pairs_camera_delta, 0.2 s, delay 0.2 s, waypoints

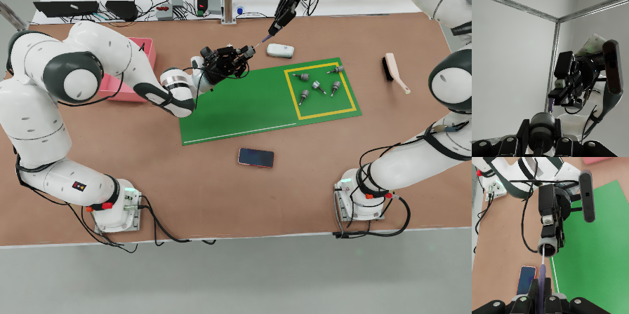R 121 -412 746, -49 59 65, -2 -75 66, 10. L 40 -368 807, 82 -32 -47, -56 -36 -75, 30. Camera 1018, 1 -31 -95

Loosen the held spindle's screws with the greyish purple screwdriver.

R: position x=+4 y=+3 z=+1 rotation rx=-0.9 ry=+0.2 rz=-1.0 grip=-10 | L: position x=+0 y=+1 z=+1 rotation rx=+0.4 ry=+0.1 rz=-0.2 grip=-29
